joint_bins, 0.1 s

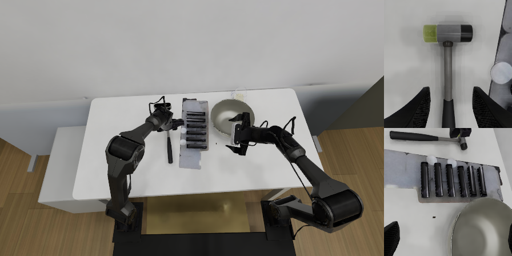R joints 17 72 -46 42 37 -99, 282 -123 220, 44 58 -69, 89 -15 43, 99. L joints -24 114 -75 10 42 -38, 400 150 70, 28 2 -96, 8 -100 0, 44. Camera -131 38 1007, 49 -1 -87, -3 -100 -1

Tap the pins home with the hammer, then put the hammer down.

128 128 128 128 128 128 255 129 133 128 129 123 127 115
